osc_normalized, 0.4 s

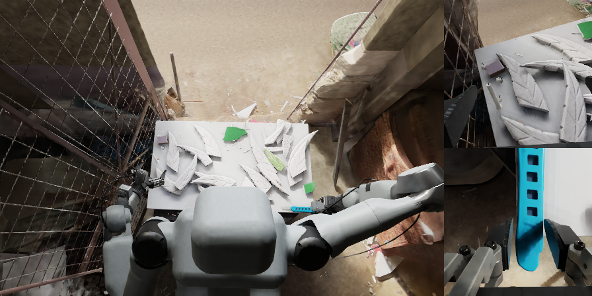R 154 -397 17, -1 25 -97, 100 -1 -1, 34. L 298 323 216, 78 -24 -58, -28 -96 2, 100. Camera 6 13 1389, 31 2 -95, 3 -100 -1

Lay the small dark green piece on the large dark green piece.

[0.005, 0.003, 0.000, 0.000, 0.000, 0.000, -0.18, 0.000, 0.000, 0.000, 0.000, 0.000, 0.000, -1.00]
